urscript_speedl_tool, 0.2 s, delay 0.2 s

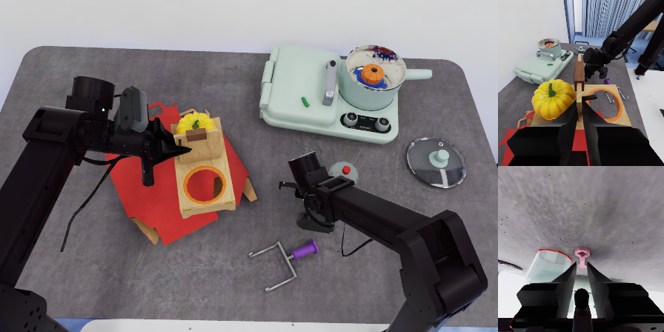R 194 824 401, 19 82 55, -98 11 18, 20. L -104 596 359, 85 51 16, 19 0 -98, 5. Camera 850, 3 88 48, 100 -3 0

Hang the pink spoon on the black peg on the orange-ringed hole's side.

speedl(in_tool([0.002, 0.000, 0.023, 0.00, 0.00, 0.00]), a=5) # right
rq_move(198) # right
speedl(in_tool([0.000, 0.000, 0.000, 0.00, 0.00, 0.00]), a=5) # left
rq_move(255) # left
